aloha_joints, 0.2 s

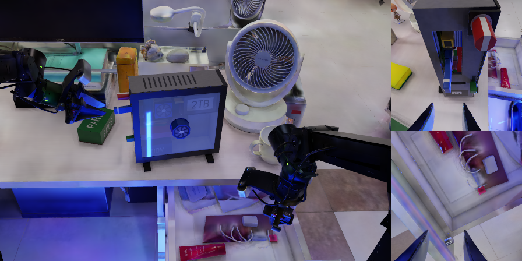R joints 18 90 57 -50 -3 -52, 267 -209 53, 9 7 -99, 94 -33 6, 34. L joints 9 112 89 -47 60 70, 440 227 172, 30 -84 -46, -94 -33 -2, 28. Camera -246 -40 699, 77 4 -64, 9 -99 5
[0.162, 1.960, 1.557, -0.818, 1.043, 1.220, 0.32, 0.316, 1.572, 0.999, -0.865, -0.047, -0.902, 0.39]

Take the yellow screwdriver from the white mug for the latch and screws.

[0.162, 1.960, 1.557, -0.818, 1.043, 1.220, 0.32, 0.234, 1.606, 1.114, -0.910, -0.074, -0.797, 0.39]
